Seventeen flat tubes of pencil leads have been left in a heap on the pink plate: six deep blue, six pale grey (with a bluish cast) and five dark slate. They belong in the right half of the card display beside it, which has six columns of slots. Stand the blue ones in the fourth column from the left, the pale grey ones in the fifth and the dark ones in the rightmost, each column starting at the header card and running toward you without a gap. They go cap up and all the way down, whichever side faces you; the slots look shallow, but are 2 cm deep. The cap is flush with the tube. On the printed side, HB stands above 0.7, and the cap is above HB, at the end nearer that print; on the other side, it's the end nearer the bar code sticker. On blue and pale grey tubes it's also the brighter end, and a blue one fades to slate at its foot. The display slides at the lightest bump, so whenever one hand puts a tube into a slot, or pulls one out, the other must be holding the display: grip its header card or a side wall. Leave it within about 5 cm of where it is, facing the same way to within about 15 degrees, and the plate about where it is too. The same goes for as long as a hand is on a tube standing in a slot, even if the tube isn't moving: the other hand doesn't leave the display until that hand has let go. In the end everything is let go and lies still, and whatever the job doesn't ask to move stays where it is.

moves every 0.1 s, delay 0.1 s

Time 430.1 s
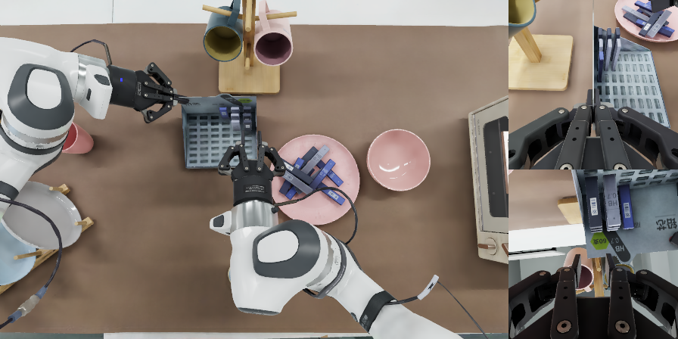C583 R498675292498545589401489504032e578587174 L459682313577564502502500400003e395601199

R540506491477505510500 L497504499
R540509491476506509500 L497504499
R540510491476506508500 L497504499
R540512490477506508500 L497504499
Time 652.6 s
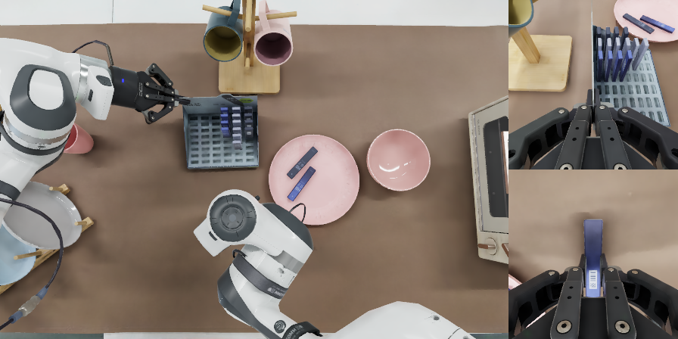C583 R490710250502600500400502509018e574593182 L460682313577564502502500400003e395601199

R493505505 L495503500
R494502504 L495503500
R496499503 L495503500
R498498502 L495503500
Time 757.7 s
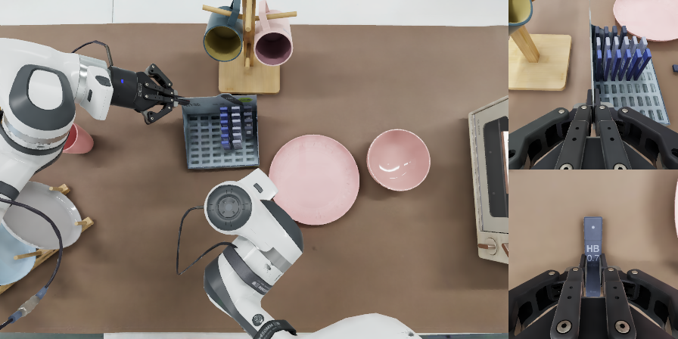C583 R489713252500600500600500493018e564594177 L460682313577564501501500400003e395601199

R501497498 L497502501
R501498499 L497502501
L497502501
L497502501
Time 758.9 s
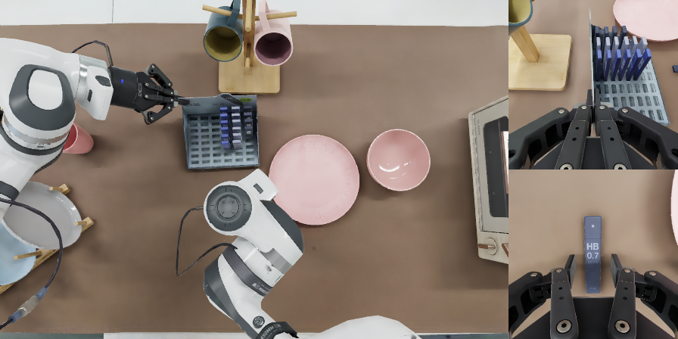C583 R489712252500600499600500493045e565594176 L460682313577564501501500400003e395601199

L497502501
L497502501
L497502501
L497502501
L497502501
R500496506496500501500 L497502501
R501490512493500501500 L497502501
R501489521488500501500 L497502501
R500491530486501501500 L497502501
R497498533486501501500 L497502501
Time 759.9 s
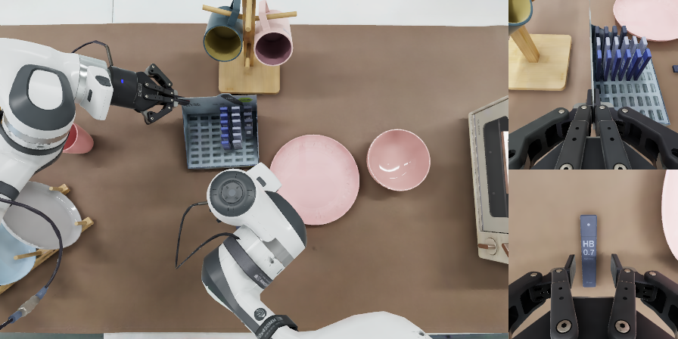C583 R491708252500600492600500493045e565594178 L460682313577564501501500400003e395601199

R494506532487501501500 L497502501
R492511527489500501500 L497502501
R491512523490500501500 L497502501
R491512517493500501500 L497502501
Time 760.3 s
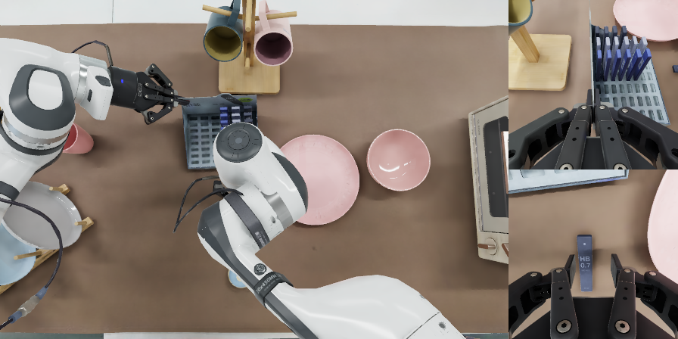C583 R492707259499598479600499493045e563600185 L460683313577564501501500400003e395601199

R491511514495500501500 L497502501
R493509510497500501500 L497502501
R494509507 L497502501
R495510506 L497502501
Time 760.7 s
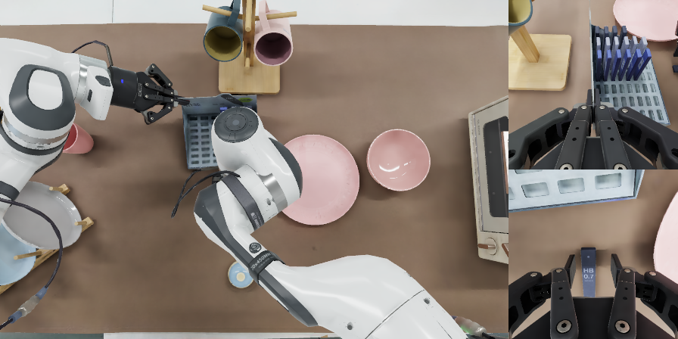C583 R491710262500597475600499493045e561605190 L460683313577564501501500400003e395601199

R496510505 L497502501
R496510506 L497502501
R496508506 L497502501
R495506507 L497502501
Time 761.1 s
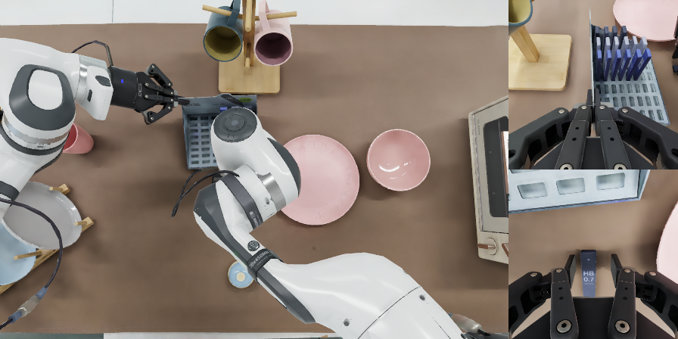C583 R491711262500597474600498494045e561606190 L460683313577564501501500400003e395601199

R495505507 L497502501
R495505507 L497502501
R495505507 L497502501
R496505507 L497502501
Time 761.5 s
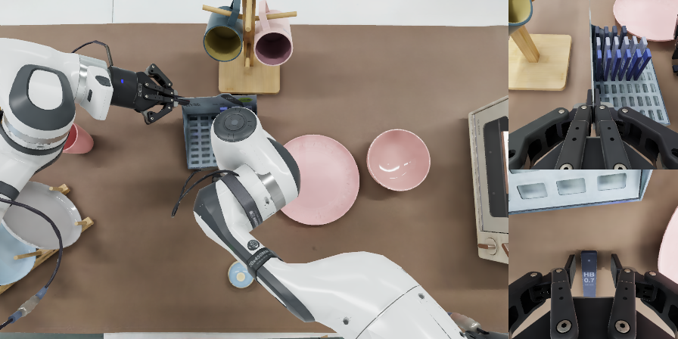C583 R491712262500597474600499494045e560606191 L460683313577564501501500400003e395601199

R497504506 L497502501
R498502503 L497502501
L497502501
L497502501
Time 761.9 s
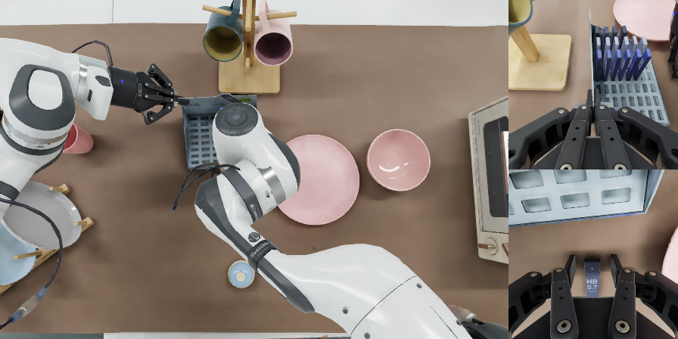C583 R490713264498596473600500493045e561608192 L460683313577564501501500400003e395601199

R500499499 L497502501
L497502501
L497502501
L497502501
L497502501
L497502501
L497502501
L497502501
R502499496 L497502501
R502498493 L497502501
R502498490 L497502501
R502498487 L497502501
R503499485 L497502501
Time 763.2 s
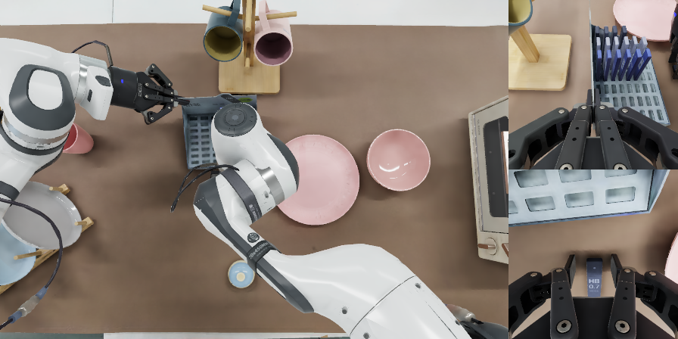C583 R490713263498596473600500493045e560608192 L460683313577564501501500400003e395601199

R503499483 L497502501
R504499485 L497502501
R504498487 L497502501
R504499489500502500460 L497502501
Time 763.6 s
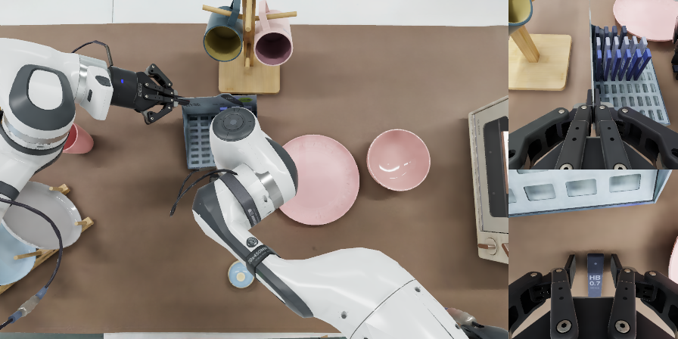C583 R489713261498596473600500494045e560607192 L460683313577564501501500400003e395601199

R504498490500502500460 L497502501
R504498491500502500460 L497502501
R504500491500502500471 L497502501
R503501492500502500483 L497502501
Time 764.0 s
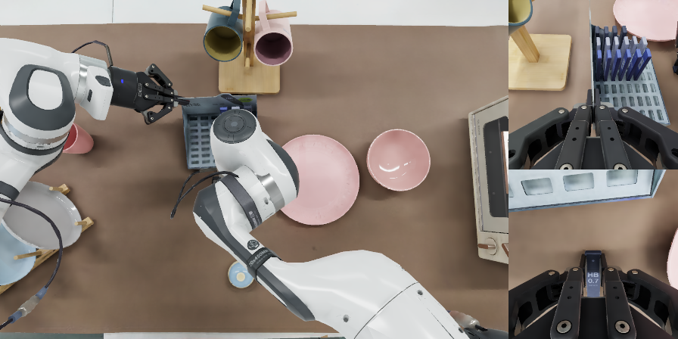C583 R490713261498596474600500494018e561606191 L460683313577564501501500400003e395601199

R502501493500501500483 L497502501
R501500495500501500483 L497502501
R500500497 L497502501
L497502501
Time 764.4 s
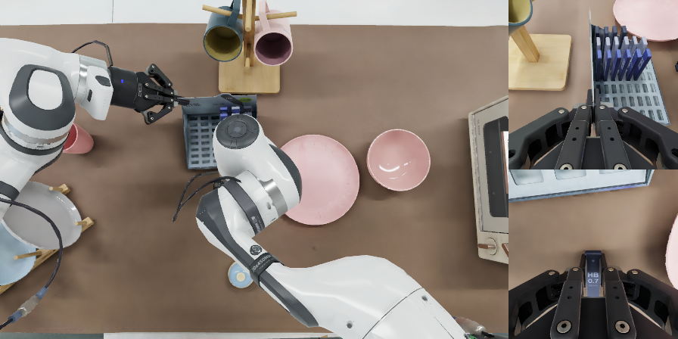C583 R491713259498597474600500492018e562604190 L460683313577564501501500400003e395601199

L497502501
R499500502 L497502501
R499490502 L497502501
R499480502 L497502501
R498465502503499500490 L497502501
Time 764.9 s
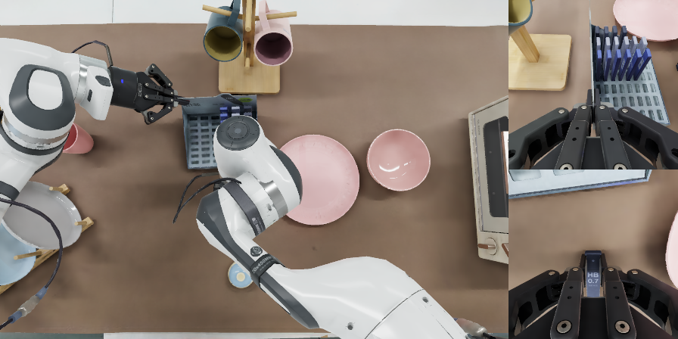C583 R491713259498597474600500492018e562604189 L460683313577564501501500400003e395601199

R498451502506497499490 L497502501
R499451501513495498490 L497502501
R502456502519493496490 L497502501
R506467502524491494490 L497502501
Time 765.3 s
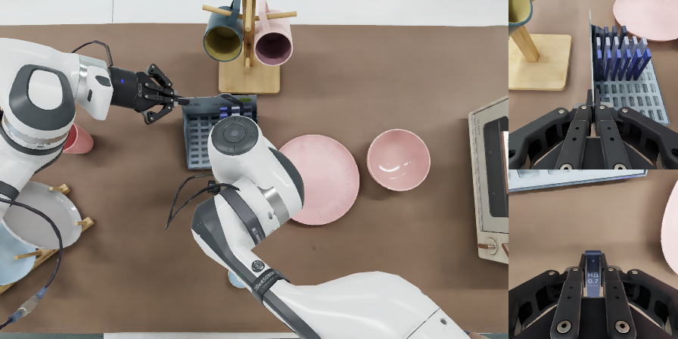C583 R488702259496598480600503494018e564600185 L460683313577564501501500400003e395601199

R507475502527490493490 L497502501
R508479503527490492490 L497502501
R508480504527490492490 L497502501
R508479506527491492490 L497502501
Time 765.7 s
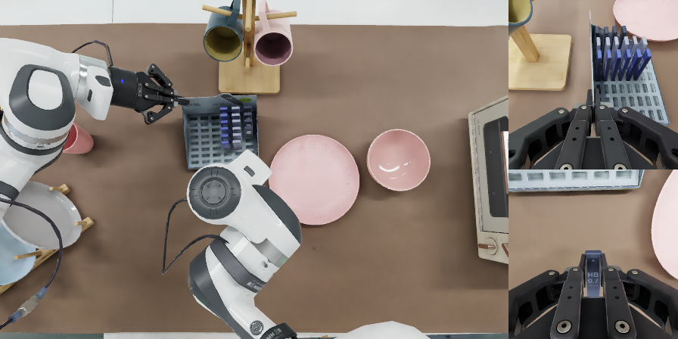C583 R486695258501600505600499503018e566592175 L460683313577564501501500400003e395601199

R508479507527491493490 L497502501
R507478507527491492490 L497502501
R506477507527491492490 L497502501
R504476507527491491490 L497502501
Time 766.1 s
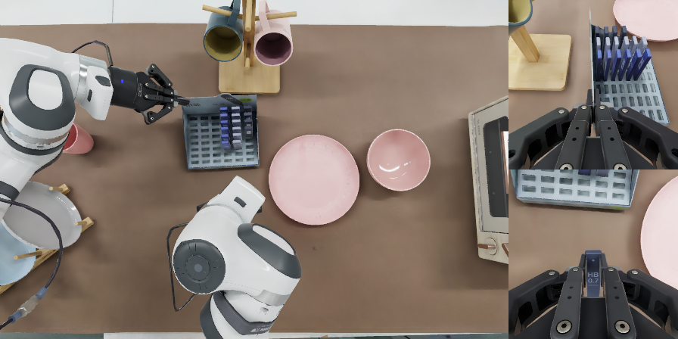C583 R486691258506595530599490510018e569588168 L460683313577564501501500400003e395601199

R503475508527491491490 L497502501
R502475509526491491490 L497502501
R501474510526492491490 L497502501
R501473510527492490490 L497502501
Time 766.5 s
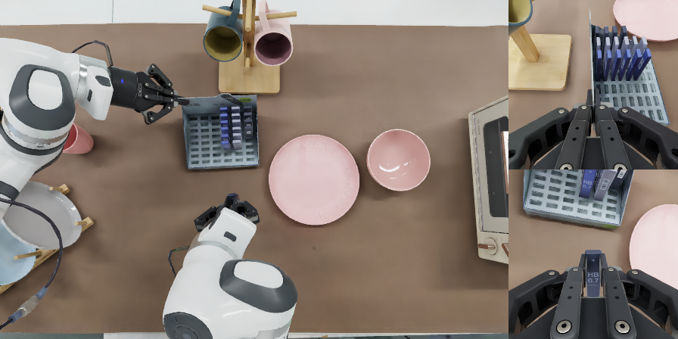C583 R486686258511584553597479515018e570586163 L460683313577564501501500400003e395601199

R501472511527493490490 L497502501
R501471510527494489490 L497502501
R501469511527494488490 L497502501
R500467511528495488490 L497502501
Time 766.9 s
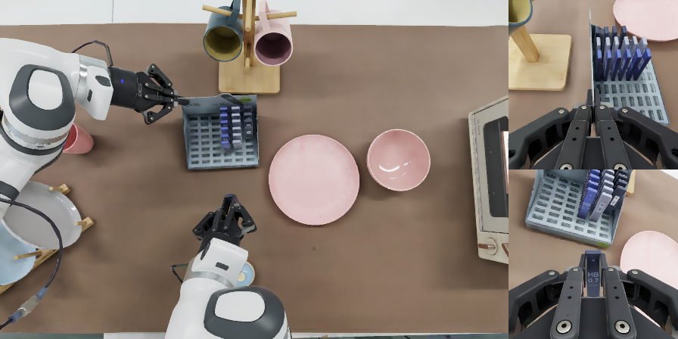C583 R485683258513568572593466515018e570585160 L460683313577564501501500400003e395601199

R499466512529495488490 L497502501
R497466512529496488490 L497502501
R495467512529496488490 L497502501
R493468512529496488490 L497502501
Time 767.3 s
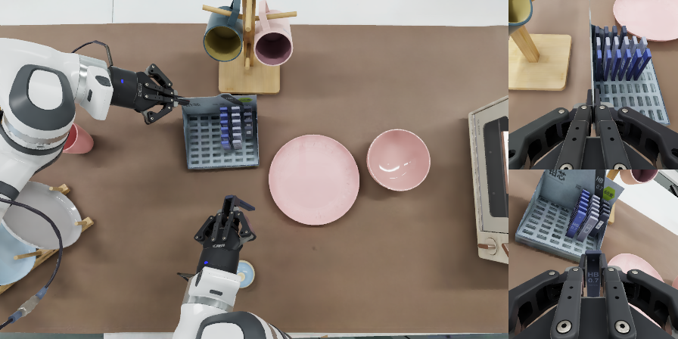C583 R486677258516547587587452510018e568585158 L460683313577564501501500400003e395601199

R490470512529497488490 L497502501
R489477513522498492490 L497502501
R488482512515498495490 L497502501
R488484513510499498490 L497502501
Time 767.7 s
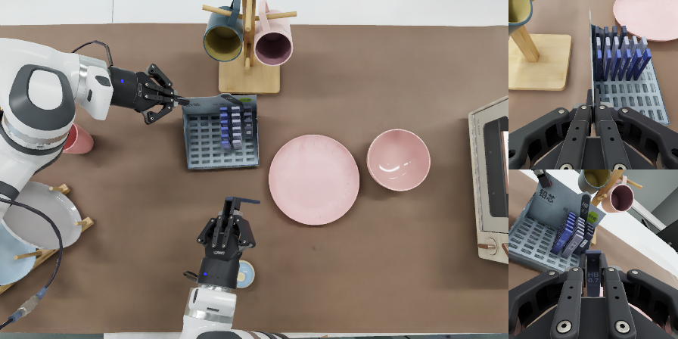C583 R487673257517527595581442502018e566586156 L460683313577564501501500400003e395601199

R489482514509499499490 L497502501
R489481514508499499490 L497502501
R489482514508499499490 L497502501
R490486512506499500490 L497502501
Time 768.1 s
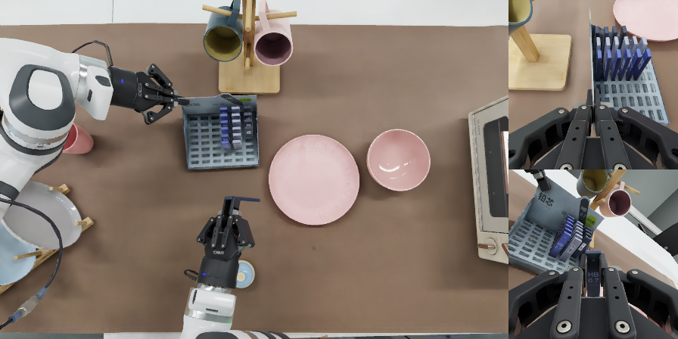C583 R487671258517523596580441500018e565587157 L460683313577564501501500400003e395601199

R491492508504500500490 L497502501
R494497505 L497502501
R496500502 L497502501
R498501500 L497502501
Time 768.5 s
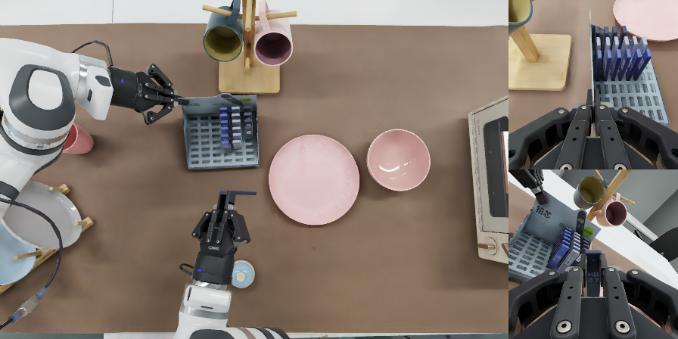C583 R484668261517519597580441498018e563588157 L460683313577564501501500400003e395601199

L497502501
L497502501
R502499500 L497502501
R502499500 L497502501
R502499499 L497502501
R501499499 L497502501
R501499499 L497502501
R501499499 L497502501
R501499499 L497502501
R502502499493500504490 L497502501
R503506499485501508490 L497502501
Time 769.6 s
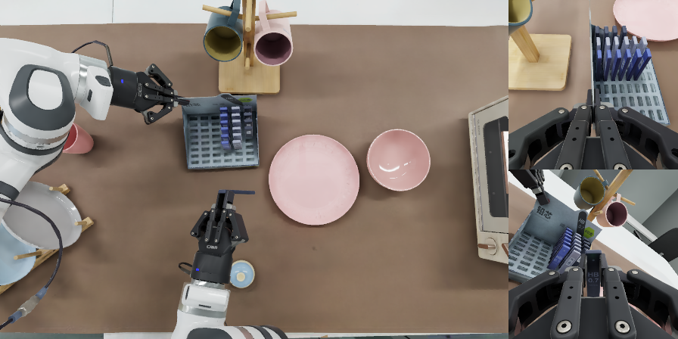C583 R484669261517519597580440498018e562588157 L460683313577564501501500400003e395601199

R505509500478502511490 L497502501
R508510500474504512490 L497502501
R508509500472504512490 L497502501
R507509499472504511490 L497502501
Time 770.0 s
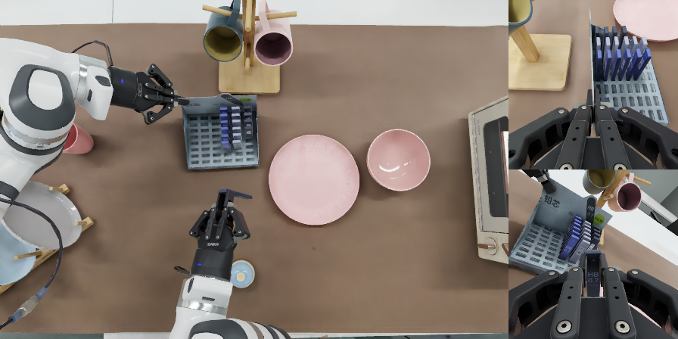C583 R484672261516537592586450505018e566586158 L460683313577564501501500400003e395601199

R506510499472504511490 L497502501
R504512498472505511490 L497502501
R503513498472505511490 L497502501
R502513499473505511490 L497502501
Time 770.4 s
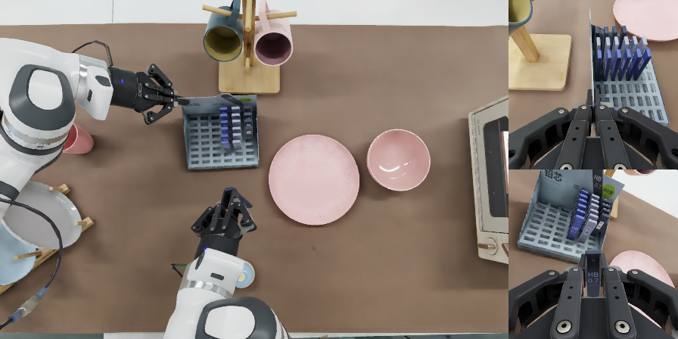C583 R486675261515561578592463512018e571585159 L460683313577564501501500400003e395601199

R501512499473505510490 L497502501
R501512499473505510490 L497502501
R499512499473505510490 L497502501
R497514500474506510490 L497502501
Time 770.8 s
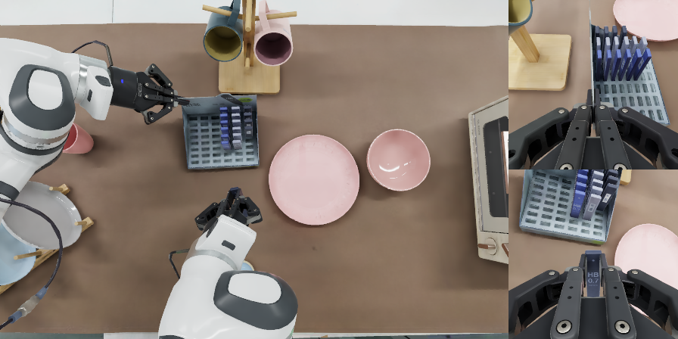C583 R489679261513581557596475513018e572585161 L460683313577564501501500400003e395601199

R495516501474506510490 L497502501
R494518501474506509490 L497502501
R493520501473507508490 L497502501
R492521501472507507490 L497502501
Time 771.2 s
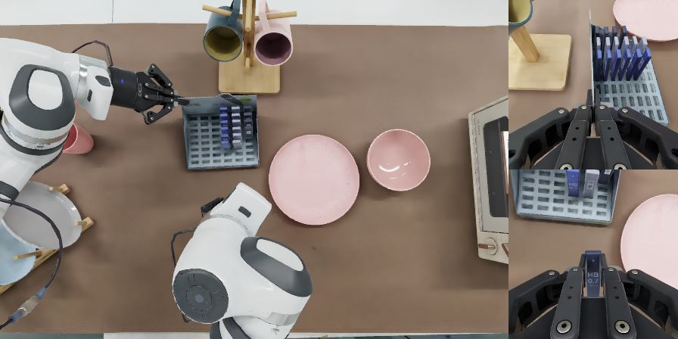C583 R491682260508593535599488509018e572586165 L460683313577564501501500400003e395601199

R491521501472507507490 L497502501
R490522502472507507490 L497502501
R489523502472507507490 L497502501
R489524502471507507490 L497502501
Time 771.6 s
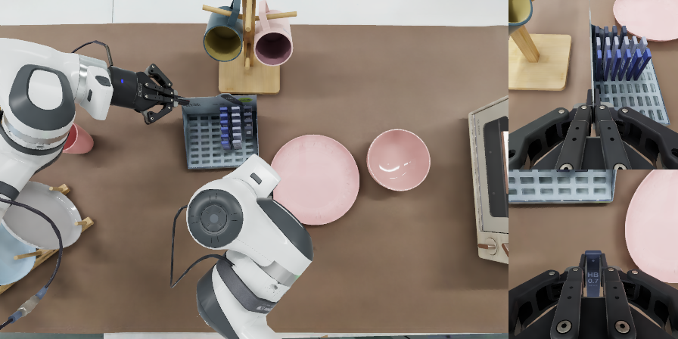C583 R492688260506599509600494501018e569590172 L460683313577564501501500400003e395601199

R488526502473506506490 L497502501
R487528502474505506490 L497502501
R485531502480503506490 L497502501
R484532502486501506490 L497502501
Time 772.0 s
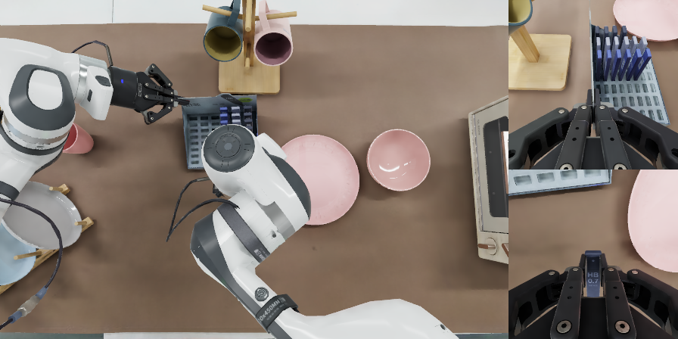C583 R494695260504599485600495493018e564596181 L460683313577564501501500400003e395601199

R484523500491500506490 L497502501
R485519498493499506490 L497502501
R485514497495499506490 L497502501
R486510498496499507490 L497502501
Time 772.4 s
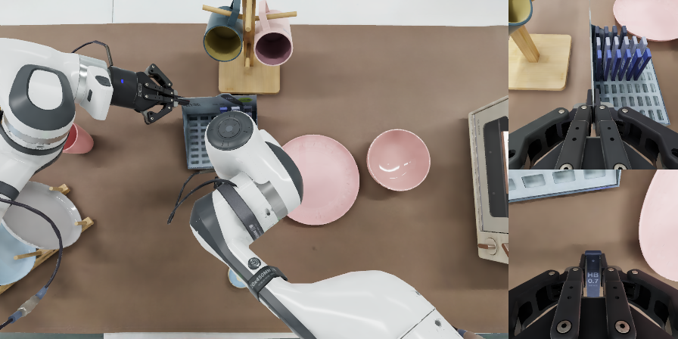C583 R493704261504597478599494492018e561602186 L460683313577564501501500400003e395601199

R487511500496499507490 L497502501
R487512500496499507490 L497502501
R488512500496499507490 L497502501
R488512500497499507490 L497502501
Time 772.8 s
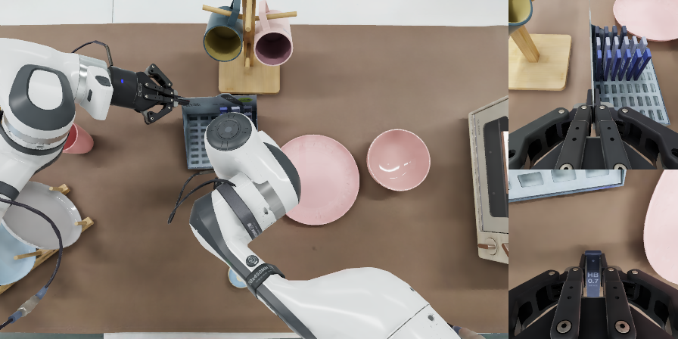C583 R493706260504597477599494492018e561603187 L460683313577564501501500400003e395601199

R488512500497499507490 L497502501
R488510499497499507490 L497502501
R489510499496499507490 L497502501
R489510498496499507490 L497502501
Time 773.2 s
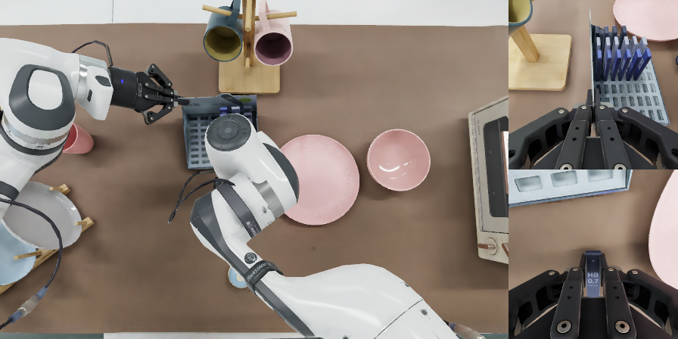C583 R492709261504597477599494492018e560604188 L460683313577564501501500400003e395601199

R489508498497499507490 L497502501
R489506499497499507490 L497502501
R490505498497499507490 L497502501
R490504498497499507490 L497502501
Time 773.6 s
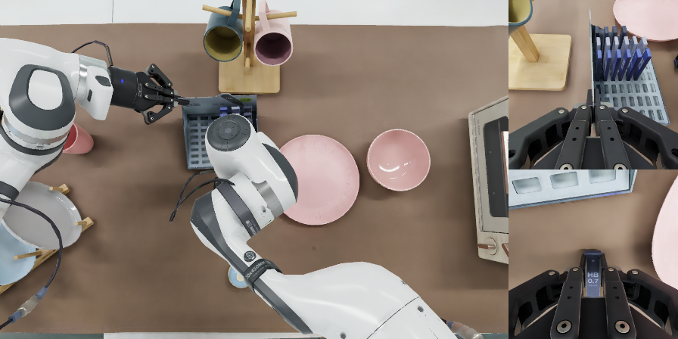C583 R492710261504597477600494492018e560604188 L460683313577564501501500400003e395601199

R490503498496499507490 L497502501
R490503497496499506490 L497502501
R493503498497499505490 L497502501
R495503500498499503490 L497502501
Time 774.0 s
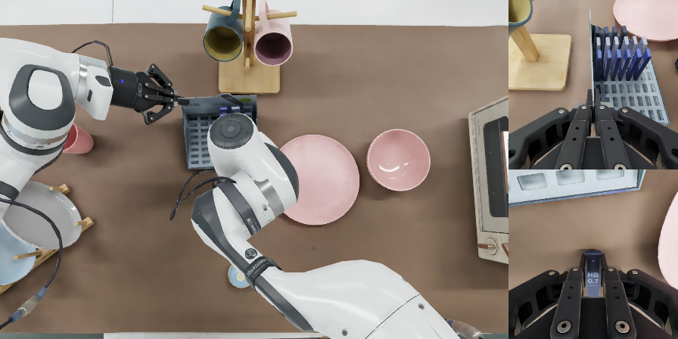C583 R491711260500597475600498492018e560605188 L460683313577564501501500400003e395601199

R497501500 L497502501
R498500500 L497502501
R498499500 L497502501
R498499501 L497502501
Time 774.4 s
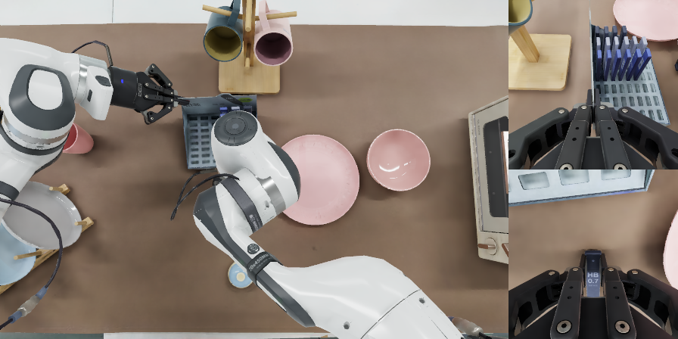C583 R490712260498597474600500493018e561605189 L460683313577564501501500400003e395601199

R499499501 L497502501
R499499502 L497502501
L497502501
L497502501
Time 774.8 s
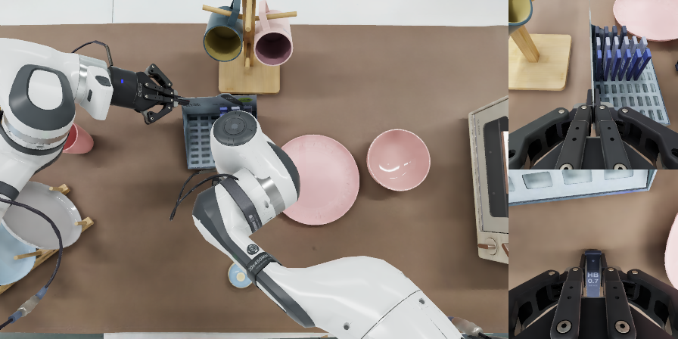C583 R490711260498597474600500493018e561605189 L460683313577564501501500400003e395601199

L497502501
L497502501
L497502501
R501499499500501500527 L497502501
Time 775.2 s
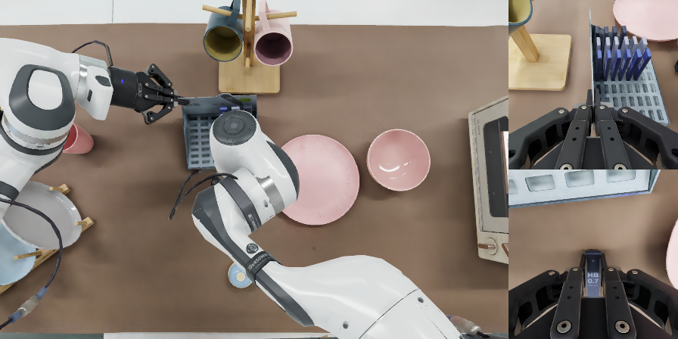C583 R489711261498597474600500493018e560605190 L460683313577564501501500400003e395601199

R502499499500501500527 L497502501
R502499499500501500527 L497502501
R502499499500501500520 L497502501
R502499499500501500507 L497502501
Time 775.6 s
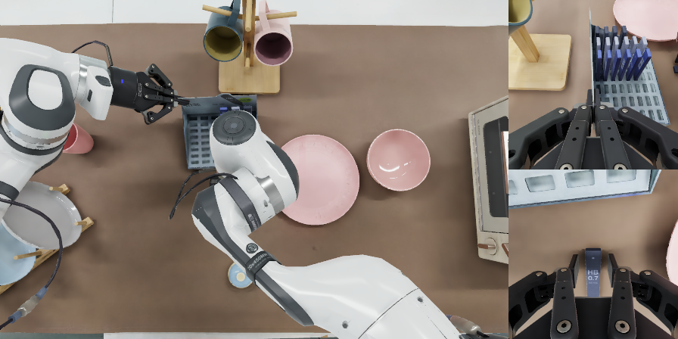C583 R489711261498597474600500493041e560606190 L460683313577564501501500400003e395601199

R502499499 L497502501
R502499499 L497502501
R501499499 L497502501
R501499498 L497502501
R501499498 L497502501
R501499498 L497502501
R501499498 L497502501
R501494500 L497502501
R501488502 L497502501
R502490506 L497502501
R502493509 L497502501
